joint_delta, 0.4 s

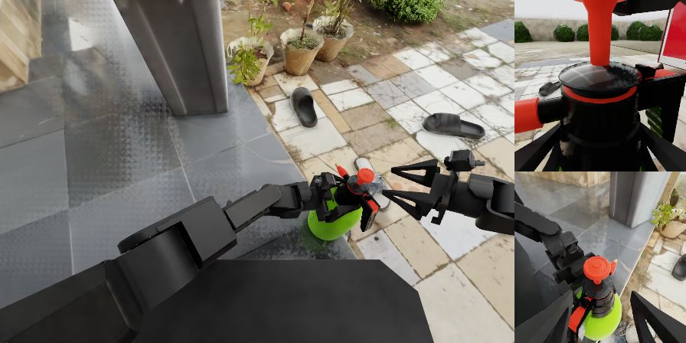R joints 2 67 30 -103 -44 29 -2, 435 -255 342, 50 77 -40, 84 -54 0, 59. L joints 26 2 -60 50 8 -32 27, 458 -214 228, 12 -99 -1, -99 -12 -1, 66. Torso joints 326. Base. Camera 218 25 756, 50 0 -86, 0 -100 0

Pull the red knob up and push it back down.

R459459519493494489574501 L501499499494499498501490 B500500500
